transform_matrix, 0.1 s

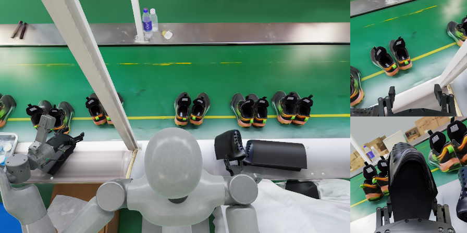R 193 -298 141, 100 0 -5, -2 -91 -41, 65. L 259 438 362, 76 -29 -58, -36 -93 -1, 70. Camera -106 14 1185, 47 -2 -88, -2 -100 1
right matrix: 0.045 -0.019 0.999 0.193 -0.411 -0.912 0.001 -0.298 0.911 -0.410 -0.049 0.141; gripper: 0.065
left matrix: 0.540 -0.357 0.762 0.259 -0.212 -0.934 -0.287 0.438 0.814 -0.006 -0.580 0.362; gripper: 0.070

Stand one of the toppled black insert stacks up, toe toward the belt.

right matrix: 0.058 -0.028 0.998 0.181 -0.183 -0.983 -0.017 -0.304 0.981 -0.181 -0.062 0.139; gripper: 0.059
